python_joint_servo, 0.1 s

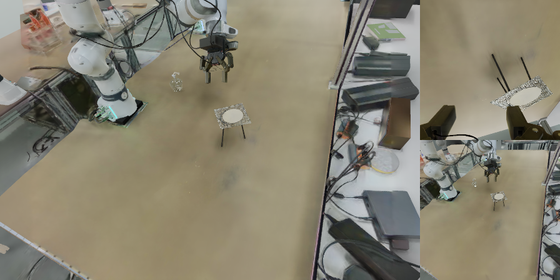R joints 18 9 15 -125 -45 111 -24, 496 130 195, 18 -63 -76, 97 -2 24, 64. Camera 858 -592 752, -34 56 -75, 91 40 -11
arm.servo_j([0.310, 0.159, 0.263, -2.173, -0.788, 1.945, -0.426])
arm.gripper.move(0.064)

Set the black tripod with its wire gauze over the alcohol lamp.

arm.servo_j([0.351, 0.287, 0.264, -2.248, -1.097, 2.040, -0.488])
